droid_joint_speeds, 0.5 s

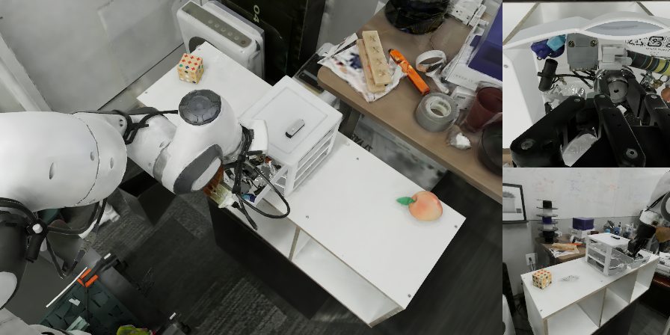R joints 11 4 -11 -140 -2 160 2, 551 3 436, 25 -1 -97, 1 100 0, 25. Camera 215 -326 1333, 35 31 -89, 67 -75 0

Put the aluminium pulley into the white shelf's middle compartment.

[0.02, -0.35, 0.03, -0.01, -0.17, -0.43, 0.26, 1.00]
